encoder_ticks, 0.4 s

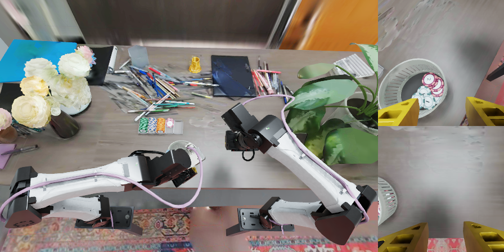R joints 40 74 75 -72 14 36, 227 -171 210, 40 1 -92, 3 -100 0, 30. L joints -72 72 57 -33 -17 -6, 151 -5 186, 47 -52 -71, -82 -55 -14, 42. Camera -107 8 869, 52 -2 -86, 1 -100 2
2508,2891,2900,1224,2212,2463,30,1228,2870,2698,1673,1859,1978,42

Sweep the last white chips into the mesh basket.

done
